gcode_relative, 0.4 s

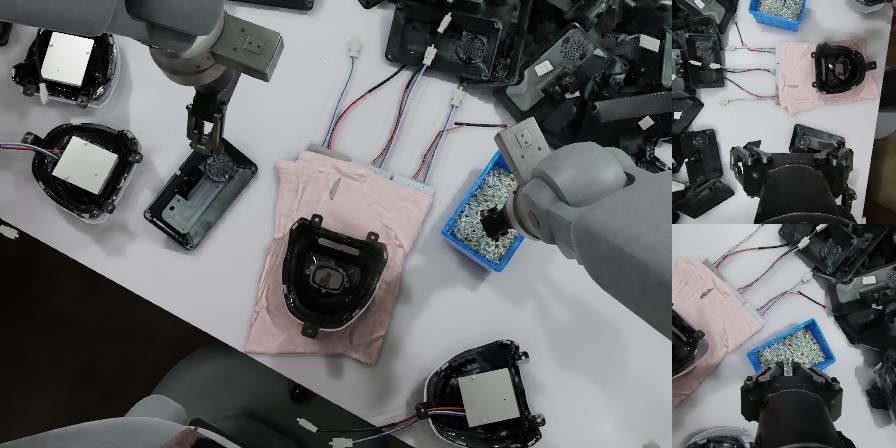R 473 -138 63, 14 9 -99, 81 -59 6, 14. L 406 207 162, 6 -5 -100, -99 -13 -5, 101. Camera 192 -46 950, 19 10 -98, 48 -88 0

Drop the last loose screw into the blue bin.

T1 G91 G1 X-7.5 Y-7.9 Z44.9 A0.0 B0.2 C0.1 S54.4
T2 G91 G1 X0.0 Y0.0 Z0.0 A0.0 B0.0 C0.0 S101.5
